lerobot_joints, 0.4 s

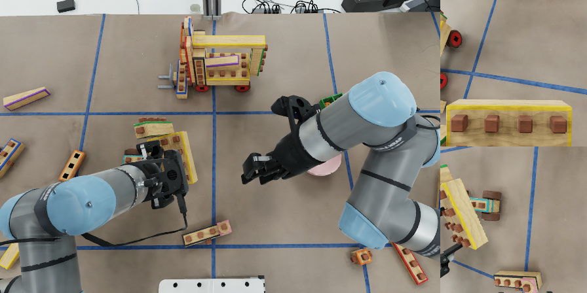R joints 34 -68 112 -64 130 75, 334 -99 205, -15 49 -86, 6 -86 -51, 46. L joints -18 -113 -115 -106 -80 2, 377 95 146, 42 -25 -87, -90 -22 -37, 78. Camera 186 -21 805, 35 -1 -94, -2 -100 0
{"right_j1.pos": 34.4, "right_j2.pos": -68.2, "right_j3.pos": 112.0, "right_j4.pos": -63.8, "right_j5.pos": 130.4, "right_j6.pos": 75.4, "right_grip.pos": 53, "left_j1.pos": -18.1, "left_j2.pos": -113.2, "left_j3.pos": -114.9, "left_j4.pos": -105.8, "left_j5.pos": -80.3, "left_j6.pos": 2.2, "left_grip.pos": 89}

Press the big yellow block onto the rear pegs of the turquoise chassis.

{"right_j1.pos": 25.1, "right_j2.pos": -69.4, "right_j3.pos": 121.7, "right_j4.pos": -84.8, "right_j5.pos": 115.0, "right_j6.pos": 130.1, "right_grip.pos": 52, "left_j1.pos": -25.1, "left_j2.pos": -119.9, "left_j3.pos": -114.2, "left_j4.pos": -83.0, "left_j5.pos": -96.6, "left_j6.pos": -43.7, "left_grip.pos": 43}
